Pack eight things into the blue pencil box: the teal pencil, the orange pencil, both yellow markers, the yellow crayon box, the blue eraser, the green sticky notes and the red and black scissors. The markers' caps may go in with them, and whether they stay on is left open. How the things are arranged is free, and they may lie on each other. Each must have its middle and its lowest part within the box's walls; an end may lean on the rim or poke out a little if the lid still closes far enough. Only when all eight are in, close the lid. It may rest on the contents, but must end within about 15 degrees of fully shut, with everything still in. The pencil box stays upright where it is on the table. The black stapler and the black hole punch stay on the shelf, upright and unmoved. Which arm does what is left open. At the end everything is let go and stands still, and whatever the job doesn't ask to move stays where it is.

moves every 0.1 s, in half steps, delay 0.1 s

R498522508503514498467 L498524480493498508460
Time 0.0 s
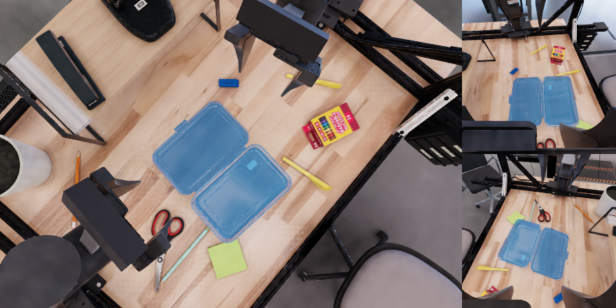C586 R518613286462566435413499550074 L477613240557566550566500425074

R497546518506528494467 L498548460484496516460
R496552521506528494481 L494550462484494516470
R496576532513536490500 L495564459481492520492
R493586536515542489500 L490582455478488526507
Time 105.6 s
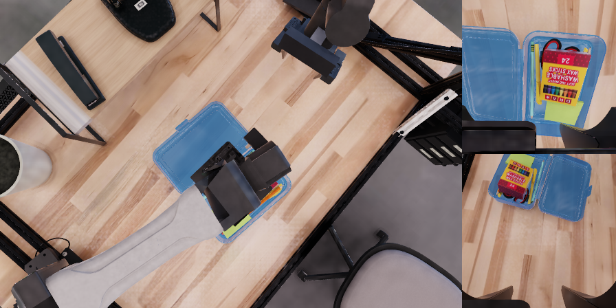C586 R542650307470584455416500555074 L499658241503600504569501427074

L465484559507506492500
L463484560507506492500
L462484563506508490500
L462484570507508489500
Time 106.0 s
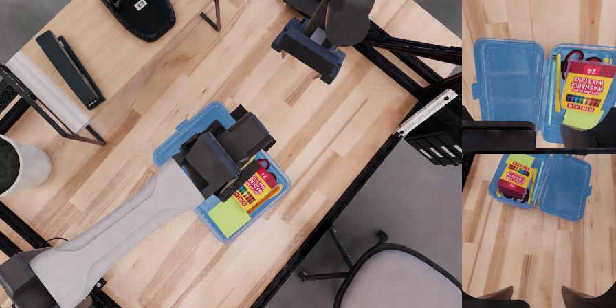C586 R542650307470584455416500555074 L493658252506600507569501427074

L466484558506506490500
L465492557505506493500
L467498560506508490500
L465506568506508490500
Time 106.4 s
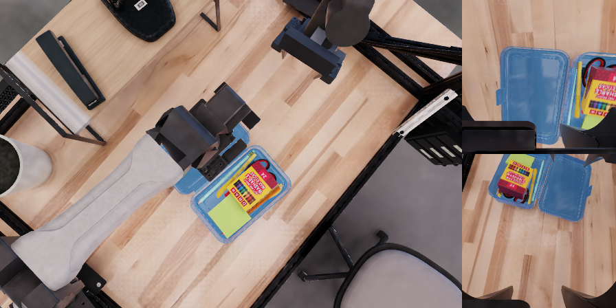C586 R542650307470584455416500555074 L488658263509599510569501427074

L468506553503506494500
L464522546501506497500
L469538543498508497500
L469550538496508498500
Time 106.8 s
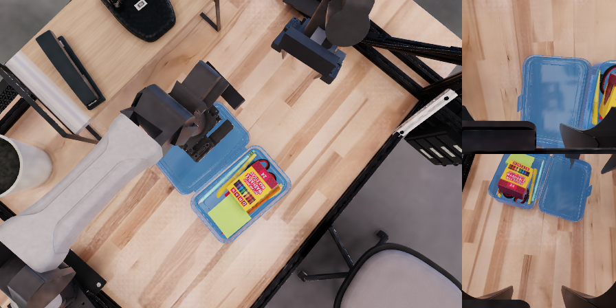C586 R542650307470584455416500555074 L483658272513598514569502427074

L465552531494506501500
L471554519494506501500
L481552506494506501500
L486552499494506501500
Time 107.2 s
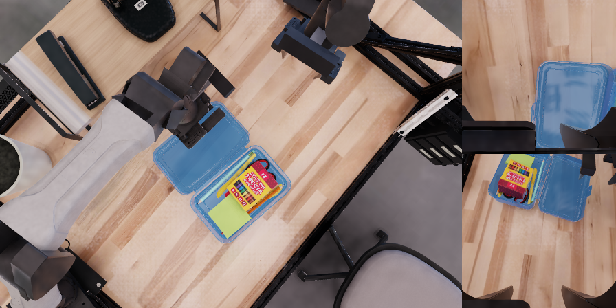C586 R542650307470584455416500555074 L479663278513598515568502427074

L483550494492504502500
L481548495490504503500
L481544495490502503500
L483544498492502502500
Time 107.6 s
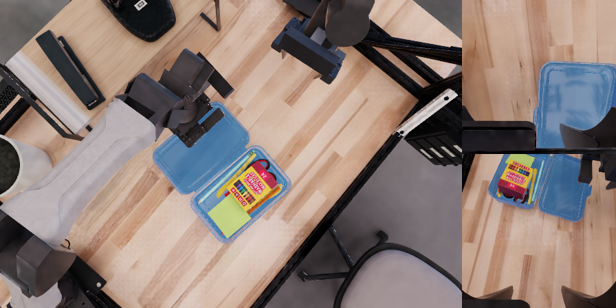C586 R542650307470584455416500555074 L478667279513598514568502426074

L485542497494502501500
L484540496492504502500
L483536491492504502500
L486532492491502500500
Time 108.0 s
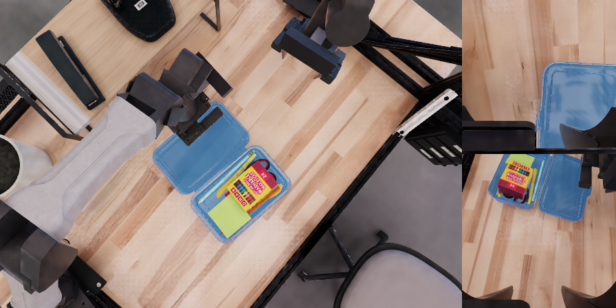C586 R542650307471584455416500555074 L477670280513598515567502426074

L488528491491502500500
L488526491493502500500
L490526490494502501500
L490524490492502502500
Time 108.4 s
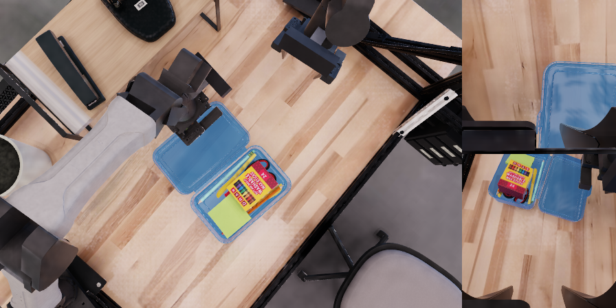C586 R542650307471584455416500555074 L477671280513598514567502426074

L491518492494502501500
L493512495
L495506496
hold
